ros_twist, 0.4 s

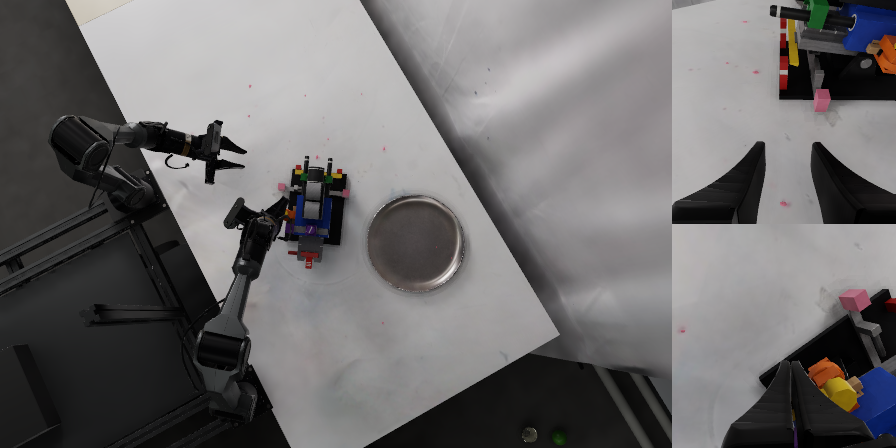R 277 54 92, 15 24 -96, 87 42 25, 0. L 281 241 89, 69 -48 -54, -57 -82 0, 33. Camera 310 -223 1442, 8 14 -99, 88 -48 0

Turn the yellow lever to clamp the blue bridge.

right_twist: {linear: {x: 0.002, y: 0.000, z: 0.000}, angular: {x: -0.01, y: 0.00, z: 0.01}}
right_gripper: {position: 0.000}
left_twist: {linear: {x: 0.000, y: 0.000, z: 0.000}, angular: {x: 0.00, y: 0.00, z: 0.00}}
left_gripper: {position: 0.034}
